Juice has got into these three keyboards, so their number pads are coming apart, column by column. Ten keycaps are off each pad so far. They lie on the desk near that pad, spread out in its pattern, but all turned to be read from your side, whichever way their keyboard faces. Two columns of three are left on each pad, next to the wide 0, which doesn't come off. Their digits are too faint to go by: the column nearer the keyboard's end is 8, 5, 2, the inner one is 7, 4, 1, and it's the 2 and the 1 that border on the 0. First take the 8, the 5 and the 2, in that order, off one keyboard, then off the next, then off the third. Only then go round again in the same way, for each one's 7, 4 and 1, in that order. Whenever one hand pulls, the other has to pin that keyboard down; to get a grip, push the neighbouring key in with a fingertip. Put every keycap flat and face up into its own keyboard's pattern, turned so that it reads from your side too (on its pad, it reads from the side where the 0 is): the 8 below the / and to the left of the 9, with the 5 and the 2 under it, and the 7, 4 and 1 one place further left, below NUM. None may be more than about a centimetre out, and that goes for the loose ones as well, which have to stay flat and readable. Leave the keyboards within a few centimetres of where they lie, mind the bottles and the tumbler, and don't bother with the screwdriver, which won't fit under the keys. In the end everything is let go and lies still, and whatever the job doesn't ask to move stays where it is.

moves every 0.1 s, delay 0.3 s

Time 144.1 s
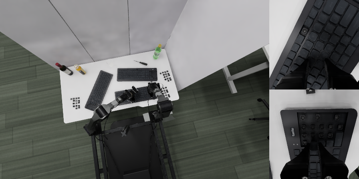C578 R537798311499600502515502401014 L488803298513599511566500425031

R499499503 L500513497
R500499502 L500513497
L500513497
L500513497
L500513497
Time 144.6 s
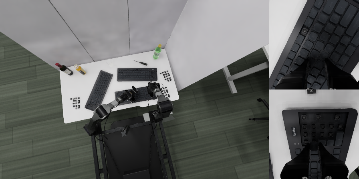C578 R536797311499600503515503401014 L488803298513599511566500425031

R511498500501498499500 L500513497
R523495499502496499500 L500513497
R532496498501495498500 L500513497
R536499495499494498500 L500513497
R537502493497493497500 L500513497
R537503492497493497500 L500513497
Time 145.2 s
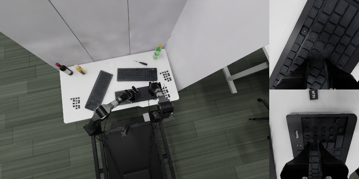C578 R540796313499600505516505401014 L488803298513599511566500425031

R536504493496493498500 L500513497
R534505493496494498500 L500513497
R524505494496495498500 L500513497
R520507496496495499500 L500513497
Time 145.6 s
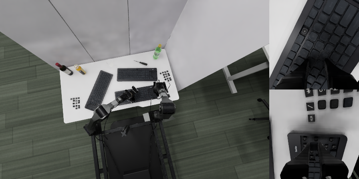C578 R551795312500600504521504402014 L488803298513599511566500425031

R518508498496495499500 L500513497
R517508498496495500500 L500513497
R515508498496496500500 L500513497
R512507498497496500500 L500513497
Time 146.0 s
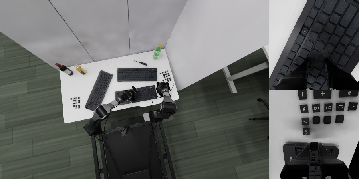C578 R559796311501600501524501403014 L488803298513599511566500425031

R508505498498497499500 L500513497
R505507498498497499500 L500513497
R503509499 L500513497
R503511499 L500513497
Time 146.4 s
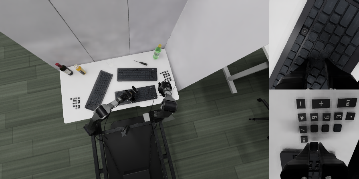C578 R563798311500600498527499404014 L488803298513599511566500425031

R503511500 L500513497
R502508500 L500513497
R502506499 L500513497
R502505498 L500513497
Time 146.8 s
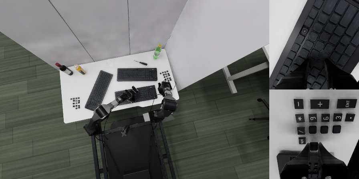C578 R563800311500600496528497404014 L488803298513599511566500425031

R502505498 L500513497
R502505498 L500513497
R502505498 L500513497
R501504498 L500513497
R501503497 L500513497
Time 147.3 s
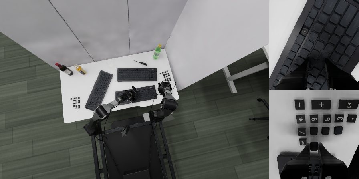C578 R564801311500600497528497404014 L488803298513599511566500425031

R500502498 L500513497
L500513497
L500513497
L500513497
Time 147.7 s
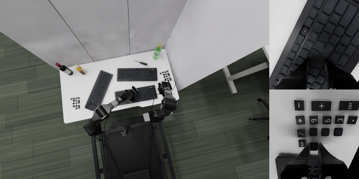C578 R564802311501600497529496404014 L488803298513599511566500425031

L500513497
R500502500 L500513497
R500504501 L500513497
R500506501 L500513497
R500506500 L500513497
R500505500 L500513497
R500503500 L500513497
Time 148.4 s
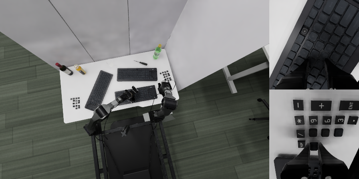C578 R564803311501600496529496404014 L488803298513599511566500425031

R500502501 L500513497
R500502500 L500513497
R500502500500501500514 L500513497
L500513497
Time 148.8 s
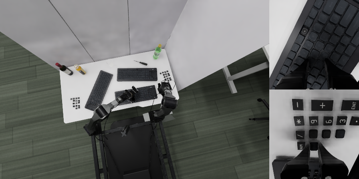C578 R564804311501600496530496405014 L488803298513599511566500425031

R500500500500501500496 L500513497
R500500500500501500493 L500513497
L500513497
L500513497
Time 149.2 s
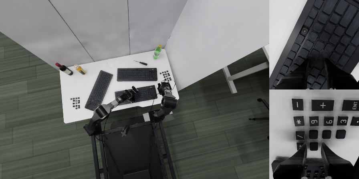C578 R564805311501600496530496405024 L488803298513599511566500425031

L500513497
L500513497
R500493500503500500500 L500513497
R500486500506500499500 L500513497
R490480500507503499500 L500513497
R480478499506506500500 L500513497
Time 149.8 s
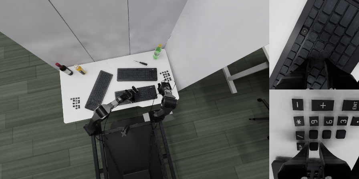C578 R564805310501600496530496405019 L488803298513599511566500425031

R472481498504507501512 L500513497
R467484496503506502512 L500513497
R465488494500506502506 L500513497
R463492493498505502500 L500513497
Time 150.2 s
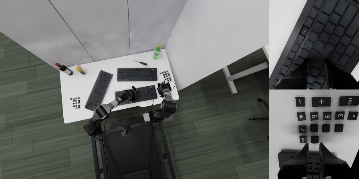C578 R561799311502600503526503404022 L488803298513599511566500425031

R463495493496505502500 L500513497
R465496494496505502500 L500513497
R474496496497504502500 L500513497
R478498498497503502500 L500513497
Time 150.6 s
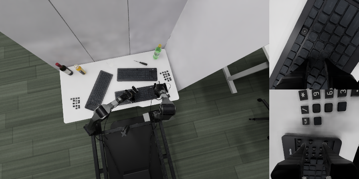C578 R551796309502600504522503402030 L488803298513599511566500425031

R480499499497503501500 L500513497
R481500499497503501500 L500513497
R483499500497502501500 L500513497
R485499500497502501500 L500513497
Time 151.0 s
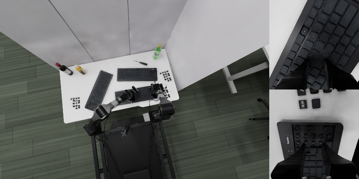C578 R543796308501600501519500402030 L488803298513599511566500425031

R489498500 L500513497
R493500500 L500513497
R495503501 L500513497
R496506501 L500513497
